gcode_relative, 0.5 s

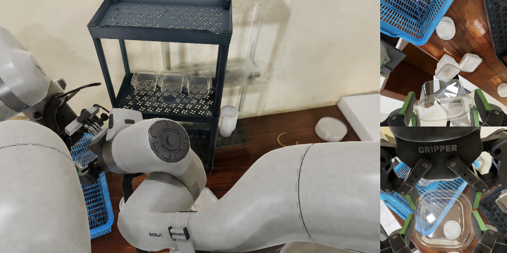R 297 163 358, 47 53 -71, 76 -65 2, 88. L 314 179 348, -21 -31 -93, 74 -67 6, 91. Camera -117 -2 925, 64 -12 -76, -18 -98 0

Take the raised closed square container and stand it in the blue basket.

T1 G91 G1 X0.0 Y0.0 Z0.0 A0.0 B0.0 C0.0 S74.9
T2 G91 G1 X-0.4 Y-0.9 Z-2.5 A-0.6 B-0.1 C-0.8 S74.9
